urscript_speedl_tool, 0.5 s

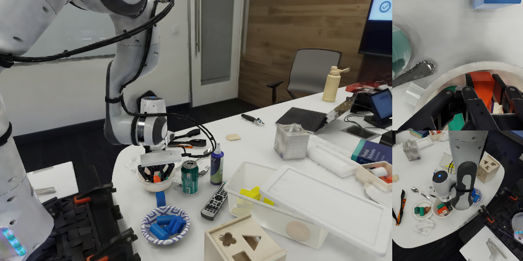R -153 597 762, -2 100 -3, -96 -2 -28, 30. Camera 628, 0 44 90, 100 1 0

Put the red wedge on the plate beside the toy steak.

speedl(in_tool([-0.029, -0.021, -0.167, 0.02, 0.02, 0.07]), a=5)
rq_move(254)
